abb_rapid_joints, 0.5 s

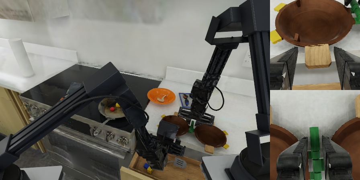R joints 9 32 47 46 -25 -10, 351 -304 39, 46 -25 -85, -50 -86 -2, 20. L joints -73 63 8 -48 -56 18, 290 -182 28, 80 -47 -36, -51 -86 -1, 53. Camera -186 16 596, 84 -6 -54, -8 -100 0
T_ROB_R: MoveAbsJ [8.6,32.4,47.3,46.0,-25.4,-9.9], vmax, fine, tool0;
T_ROB_R: g_MoveTo 20.4;
T_ROB_L: MoveAbsJ [-72.7,62.8,8.4,-47.8,-56.3,18.0], vmax, fine, tool0;
T_ROB_L: g_MoveTo 52.8;

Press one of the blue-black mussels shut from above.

T_ROB_R: MoveAbsJ [5.5,23.0,46.5,60.6,-18.4,-28.5], vmax, fine, tool0;
T_ROB_R: g_MoveTo 19.1;
T_ROB_L: MoveAbsJ [-74.9,57.2,18.2,-49.0,-58.8,14.3], vmax, fine, tool0;
T_ROB_L: g_MoveTo 54.3;
